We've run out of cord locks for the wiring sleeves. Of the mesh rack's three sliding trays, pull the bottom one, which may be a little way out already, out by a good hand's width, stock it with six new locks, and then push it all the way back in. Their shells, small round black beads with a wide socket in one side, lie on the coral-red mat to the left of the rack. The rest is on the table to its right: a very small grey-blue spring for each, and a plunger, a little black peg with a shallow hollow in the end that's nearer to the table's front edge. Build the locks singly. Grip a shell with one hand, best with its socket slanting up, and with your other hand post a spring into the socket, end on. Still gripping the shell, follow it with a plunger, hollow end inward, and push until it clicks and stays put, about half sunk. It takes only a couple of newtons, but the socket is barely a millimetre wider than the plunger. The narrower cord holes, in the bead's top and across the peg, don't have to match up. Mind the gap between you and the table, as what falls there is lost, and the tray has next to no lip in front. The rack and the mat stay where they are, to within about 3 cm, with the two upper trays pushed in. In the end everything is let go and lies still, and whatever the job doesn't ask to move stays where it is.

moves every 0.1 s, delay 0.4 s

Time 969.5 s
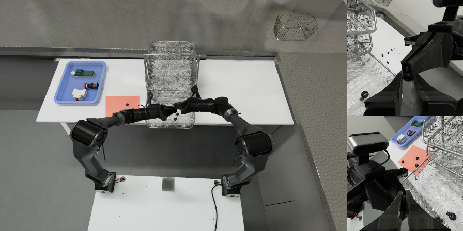C561 R499695373412540527545551573002 L501700368594520528534444424014

R501503499
R501502500
hold
hold
hold
hold
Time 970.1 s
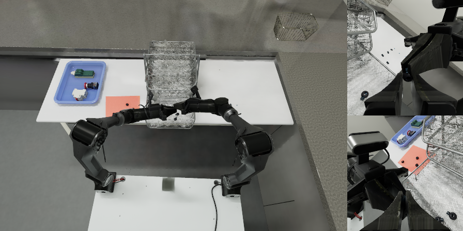C561 R499695373412540527545552573002 L501700368594520527534444424014

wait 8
R500500500500500500515
R500500500500500500515
R500500499500500500509
hold
hold
hold
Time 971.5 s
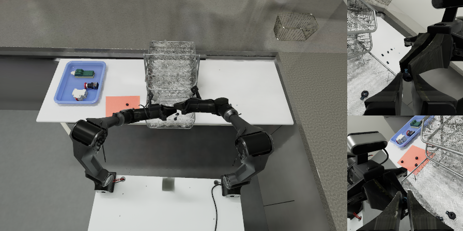C561 R499696373412540527546552572011 L501700368594520527534444424014

R499496501
R499493503
R499486508
R498479513
R523489514503506488500
R547503512505513477500
R566511513508519469500
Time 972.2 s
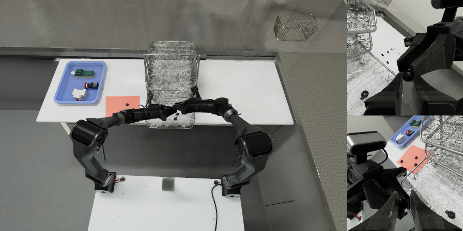C561 R499695373413540527546552572016 L501700368594520527534444424014

R573513514511521467500
R577519518505524468500
R579525522499527471500
R575533528487531478500
R569538532478534484500
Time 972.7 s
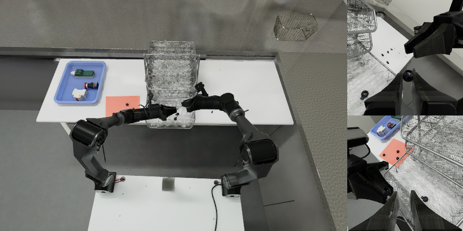C561 R512695376428558537564535569016 L501700368594520527534444424014

R558540534472537488500
R551542533469537490500
R546541532471538488500
R544540531474538486500
R539533528480533484500
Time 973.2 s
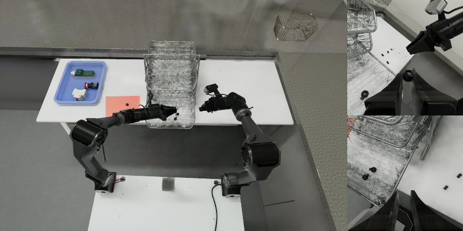C561 R539709380464585538590521538016 L501700368594520527534444424014

R535527525486529483500
R526520520493520485500
R518516517498514488500
R510513514502507491500
R504512514504503493500
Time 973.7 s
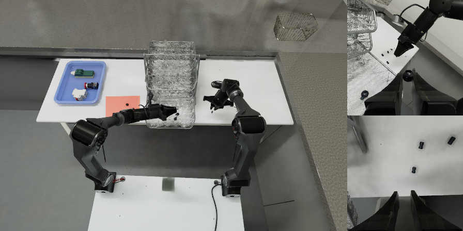C561 R553727388488599504597512481016 L501700368594520527534444424014

R502510514506500494500
R502509515507499494500
R504505514508499494500
R505503512507499495500
R507499511507498495500
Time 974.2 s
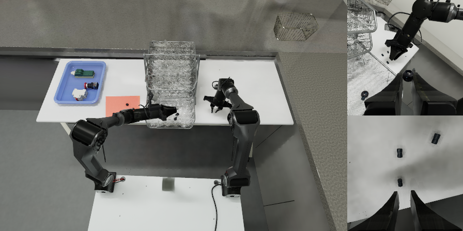C561 R556737389496600493593501464016 L501700368594520527534444424014

R508497512507498495500
R508496512507498495500
R508496512507498495500
R508496512507498495500
R508496512507498495500
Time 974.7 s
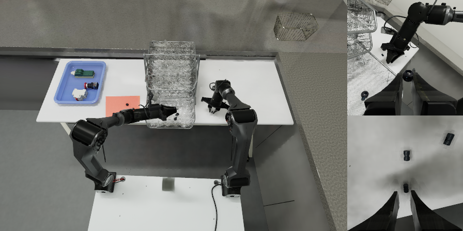C561 R554740390497600494593501464016 L501700368594520527534444424014

R507496509506499496500
R505496506504499497500
R503496503
R501495502
R500496502
R500497501
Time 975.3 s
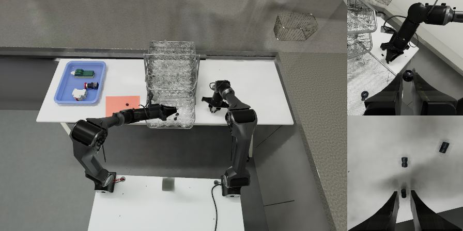C561 R555740392501600498594499465016 L501700368594520527534444424014

hold
hold
hold
hold
R499503502500498500500
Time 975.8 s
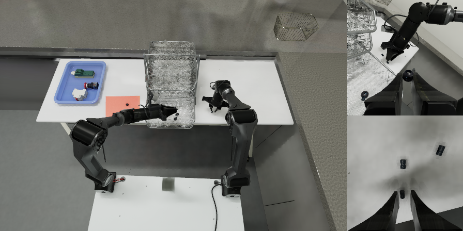C561 R556739393502600499594498465016 L501700368594520527534444424014

R497507504500495500500
R497510504500495500500
R498512504500496500500
R499513502
R500513501
R500511500
R500509499
R500508498
R500507498
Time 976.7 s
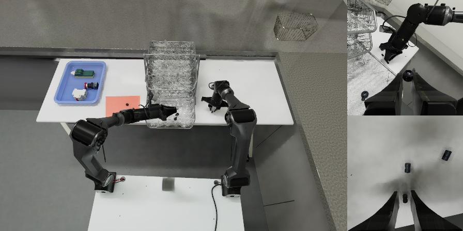C561 R555741394502600501595499469016 L501700368594520527534444424014

R500507498
R500507498
R500506498
R500504499
hold
hold
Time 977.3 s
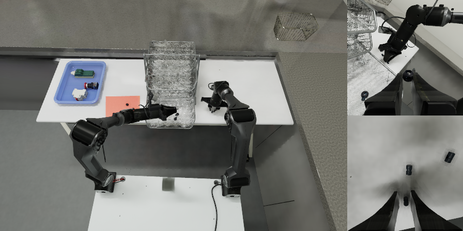C561 R555743394502600500595499470016 L501700368594520527534444424014

hold
hold
R500499500500500500490
R500499500500501500490
hold
hold
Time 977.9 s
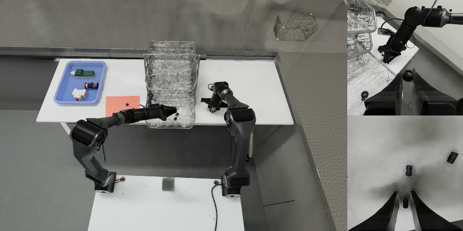C561 R555744394502600500595498470016 L501700368594520527534444424014

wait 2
R496473497503495504506
R493447494506490507500
R484435488515479511500
R477437482522471515500
R473446479528467514500
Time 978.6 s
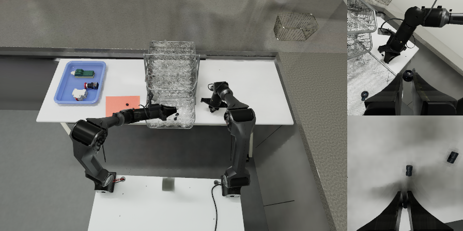C561 R555743394502600500596498470006 L501700368594520527534444424014

R471449483533466512500
R470450487536469509500
R470451490536472507500
R463453492533475508500
R455454493529476509500
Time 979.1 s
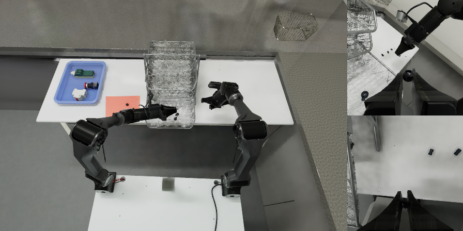C561 R548721386483596521599516506006 L501700368594520527534444424014

R440457496516477516500
R429460498504478522500
R422464500492478527500
R419469500485478528500
R427475500483479526500
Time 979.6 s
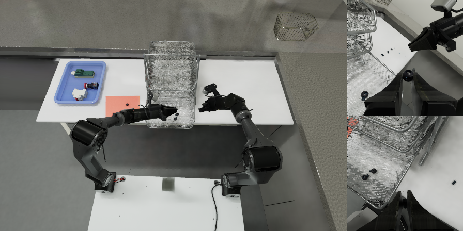C561 R531701378457577546582513556006 L501700368594520527534444424014

R436478499485481524500
R458489495490488517500
R476499491494495512500
R487503490497499509500
R491504491498500508500
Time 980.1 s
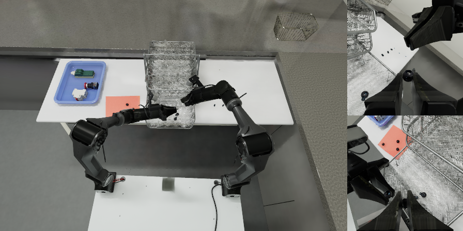C561 R506691378428566521557539572006 L501700368594520527534444424014

R492497496499501508500
R491490499500501508500
R491489499499501507500
R492489500498501507500
R492490500498501507500
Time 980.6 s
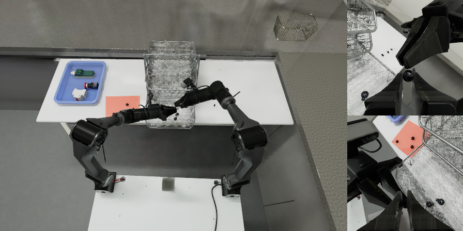C561 R500695375423562511549547573006 L501700368594520527534444424014

R492489500498501507500
R493490500498501506500
R495493499499500505500
R496496499499500503500
R498498499
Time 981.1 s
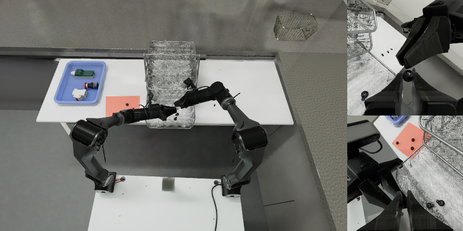C561 R499694375421560512548548573006 L501700368594520527534444424014

hold
hold
hold
hold
hold
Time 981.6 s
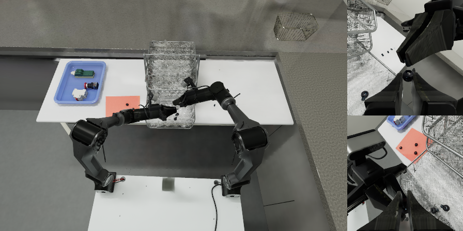C561 R498692375419557512547550573006 L501700368594520527534444424014

R500503498
R500505496
R500506495
R500505496
R501504497
R501506496
R500506496
